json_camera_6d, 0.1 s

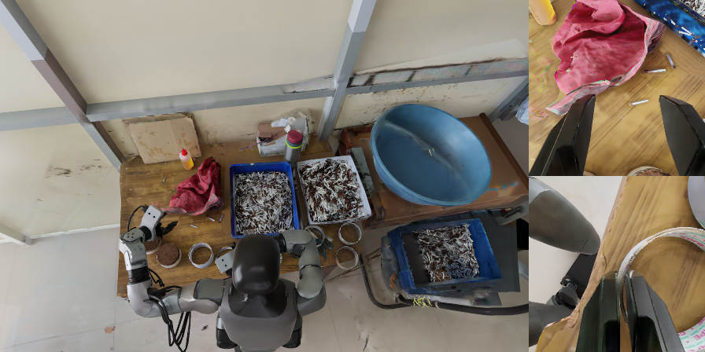R -118 331 1117, -42 64 65, -52 -75 41, 4. L -327 149 1077, 47 -30 83, 81 52 -28, 47. Camera 1166, 2 -48 -88
{"right": {"position": [-0.118, 0.331, 1.117], "rotation": [-0.748, 0.166, -0.642, -0.516, -0.753, 0.408], "gripper": 0.004}, "left": {"position": [-0.327, 0.149, 1.077], "rotation": [0.346, -0.803, -0.485, 0.812, 0.515, -0.275], "gripper": 0.047}}

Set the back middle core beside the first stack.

{"right": {"position": [-0.118, 0.331, 1.117], "rotation": [-0.747, 0.167, -0.643, -0.518, -0.752, 0.407], "gripper": 0.000}, "left": {"position": [-0.327, 0.149, 1.077], "rotation": [0.345, -0.803, -0.486, 0.811, 0.515, -0.276], "gripper": 0.047}}
